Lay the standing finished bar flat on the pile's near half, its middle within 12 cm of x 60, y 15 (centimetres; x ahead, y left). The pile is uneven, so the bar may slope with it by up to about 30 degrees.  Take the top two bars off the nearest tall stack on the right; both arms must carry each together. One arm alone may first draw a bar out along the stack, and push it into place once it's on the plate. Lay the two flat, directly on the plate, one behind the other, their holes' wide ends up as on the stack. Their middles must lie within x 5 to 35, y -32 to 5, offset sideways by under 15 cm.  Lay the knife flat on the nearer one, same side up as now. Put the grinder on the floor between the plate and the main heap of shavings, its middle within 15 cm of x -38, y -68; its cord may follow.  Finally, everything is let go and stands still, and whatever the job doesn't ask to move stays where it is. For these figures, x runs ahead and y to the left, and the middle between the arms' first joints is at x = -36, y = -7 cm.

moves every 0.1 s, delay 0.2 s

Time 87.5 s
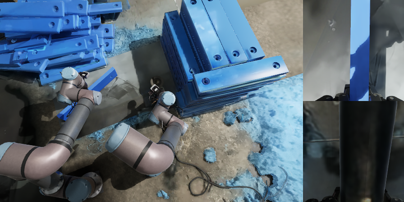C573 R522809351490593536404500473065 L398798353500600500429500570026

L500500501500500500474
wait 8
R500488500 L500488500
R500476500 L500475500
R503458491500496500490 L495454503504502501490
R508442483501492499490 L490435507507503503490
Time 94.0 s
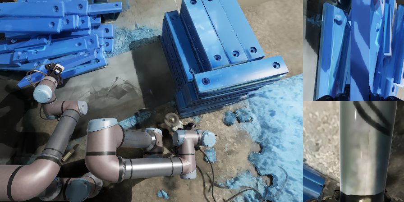C573 R553793287472592526431500428066 L363752377481563575471424557026

R518503487500509500490 L487495511508503504490
R518503487500510500490 L487495512508504504490
R519503486500510500490 L486495513508504504490
R520503486500510500490 L485495514509504504490
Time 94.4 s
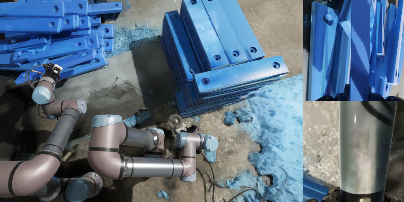C573 R557793284475592528426500433066 L360751379482558580475419553026

R521503485500510500490 L485495515509504504490
R521503485500511500490 L484495515509504504490
R519503487500509499490 L487495513508503503490
R518503488500510499490 L486496514508504503490
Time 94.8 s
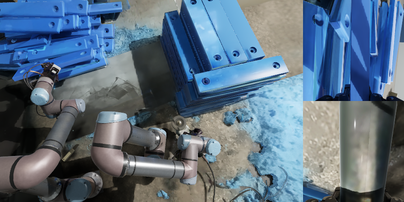C573 R561794281477592530420500439066 L356751383483552584479415548026

R517504489500510499490 L485497514508504503490
R517505489500510500490 L484497516509504504490
R517505489500511500490 L483498517509504504490
R517506489500511500490 L483498517510504505490
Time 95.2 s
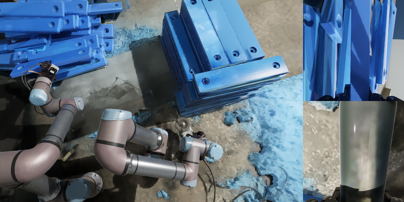C573 R566795278479592532416500446066 L353750386484546587483411543026

R517506489500511500490 L483498517510504505490
R513504492500509500490 L487498513508503504490
R512505494500509500490 L487498513508503503490
R510506495499509500490 L486499514508503503490
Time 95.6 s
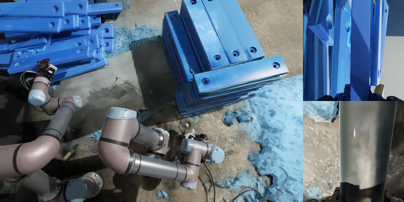C573 R570797275482592534411500454065 L349750390485539591488408537026

R510507496499510500490 L485499515508504503490
R510508496499510500490 L484499517509504504490
R510508496500511499490 L483499517509504504490
R510508496500511499490 L483499517509504505490
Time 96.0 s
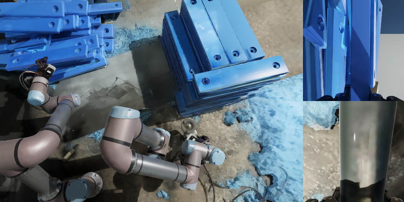C573 R572798274484592535408500460065 L345751393487532594491405531026

R508507497500509499490 L486499514508504504490
R507507498500508500490 L487503512507503503490
R506507498500508500490 L488507511506503503490
R506507499500508500490 L488511511506503502490
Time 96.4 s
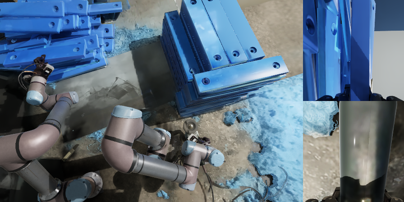C573 R574800273488592536405500468065 L341751397489525596496403525026

R506507499500509500490 L488513511505502502490
R506508499500509500490 L488514511506502502490
R506508499500509500490 L488515511505502502490
R506508499500509500490 L488515511506502503490
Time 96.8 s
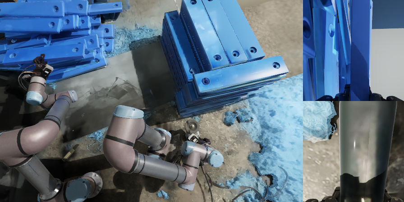C573 R575802273490592537403500474065 L339754400491521597498402521026

R506507499500508499490 L489513510505502502490
R506507499500508499490 L491513508504502502490
R505506499500507499490 L492513507503502501490
R505506499500507500490 L494514506
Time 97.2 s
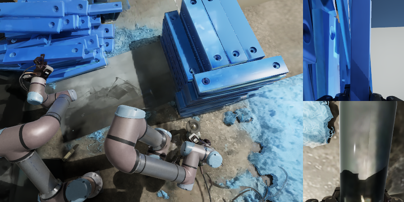C573 R577804273492592538402500481065 L336758402492517598500401517026

R505506499500507500490 L495514505
R504505499500506500490 L496513504502501501490
R504505499500506500490 L496512503
R504505499500505500490 L496510503
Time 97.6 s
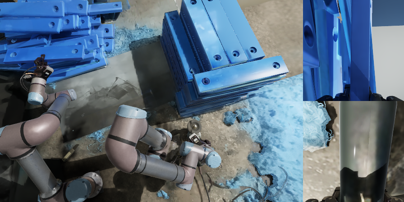C573 R578805273495592538401500487065 L334761404493515599501401515026

R504504500500505500490 L497509503
R503504500500504500490 L497508503
R503503500499504499490 L497507502
R503503499499504499490 L498506502
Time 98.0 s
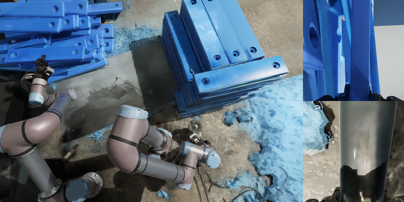C573 R578806273496592538400499491065 L333765405493514599501401514026

R502502499 L498504501
R502503499 L499504501
R502503500 L499503501
R502504500 L500503501
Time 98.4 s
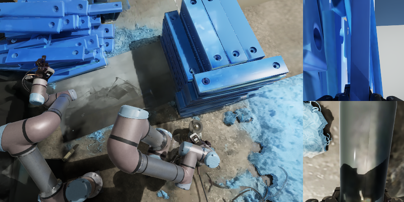C573 R579807273498592538400500494065 L332766405493514599502401514026

R501505500 L500503501
R501505500 L500503500
R501504500 L500503500
R501504500 L500503500
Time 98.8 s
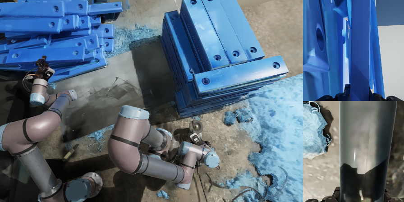C573 R579808273498593538400500495065 L332768405493514599502401514026

R501504500 L500502500
R501504500 L500502500
R501504499500501500490 L500502501
R501504499 L500502501
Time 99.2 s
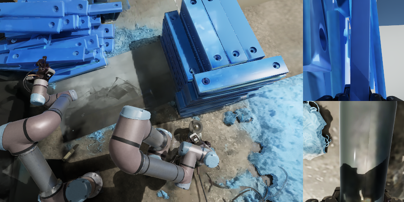C573 R579809273498593538400500495065 L332769405493514599502401514026

R501504499 L500502501
R501504499 L500502500
R501504500 L500502500
R501503500
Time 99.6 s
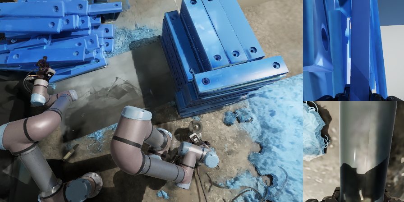C573 R579810273498593538400500495065 L332770405493514599502401514026

R501502500
hold
hold
hold
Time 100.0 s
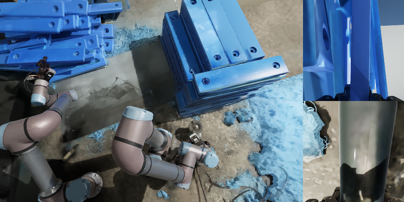C573 R579811273498593538400500496066 L332770405493514599502401514026

hold
hold
R500500500500500500523 L500500500501500500514
R500500500500500500523 L500500500501500500511
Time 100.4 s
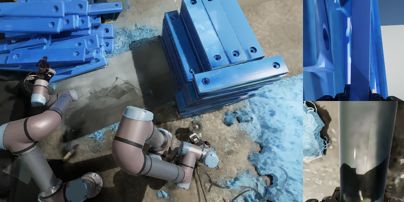C573 R579811273498593538400500496066 L332770405493514599502401514026

R500500500500500500523 L500500499501500500525
R500499500500500500523 L500500499500500500525
R500499500500500500523 L500500499500500500525
R500499500500500500507 L500502499499500500512
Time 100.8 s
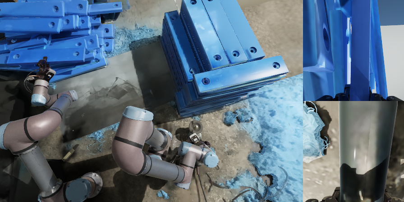C573 R579811273499593538400500496073 L332770405493513599502401513033

R500494497 L501501493499500500505
R500488495 L501500487
R500483493 L502498482
R500482492 L502496480
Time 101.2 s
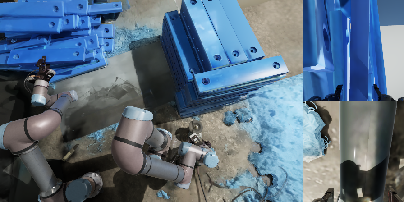C573 R579810273499593538400500496087 L332771405493513599502401513051

R500467485 L505486469
R501453479 L509476458
R501437474 L516458454
R502427471 L522444454501501501500
